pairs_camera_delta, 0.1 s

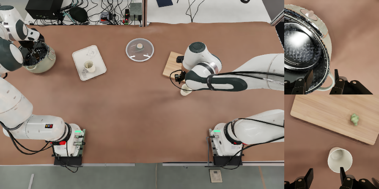R 280 -82 954, 10 36 93, 99 -4 -10, 56. L -768 -271 1031, -18 50 85, 73 65 -23, 46. Camera 1037, -1 -35 -94

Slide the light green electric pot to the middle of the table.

R: position x=+0 y=+0 z=+0 rotation rx=+0.1 ry=+0.0 rz=+0.0 grip=-1 | L: position x=+9 y=-7 z=+2 rotation rx=+0.5 ry=+2.3 rz=-0.8 grip=-1
